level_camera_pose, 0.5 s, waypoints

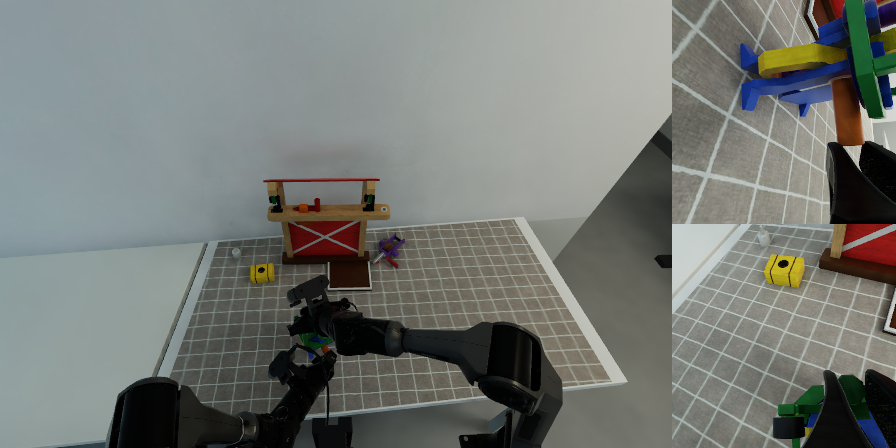R -64 741 393, -35 71 61, 88 1 48, 18. L -21 819 304, 42 49 77, 52 -82 24, 15. Camera 889, 0 75 67, 100 0 0
R484685348465571561588501548018 L495705326542549577552418524015

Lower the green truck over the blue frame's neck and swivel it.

R486682345466571562588501547033 L492702322541549577552418524025
